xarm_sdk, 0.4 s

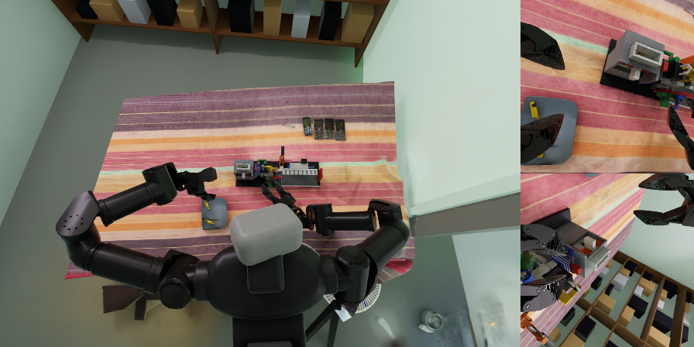R 374 -24 141, 78 60 -17, 59 -64 49, 28. L 357 218 159, 9 -37 -93, -99 -17 -2, 65. Camera 66 0 1286, 30 0 -96, -5 -100 -2
right.set_servo_cartesian([374.4, -24.1, 141.4, 109.2, -59.0, 110.8])
right.set_gripper_position(262)
left.set_servo_cartesian([357.5, 218.5, 158.8, -178.5, -22.2, -80.8])
left.set_gripper_position(600)

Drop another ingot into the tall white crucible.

right.set_gripper_position(267)
left.set_servo_cartesian([341.0, 238.7, 151.1, -178.7, -23.3, -78.3])
left.set_gripper_position(606)
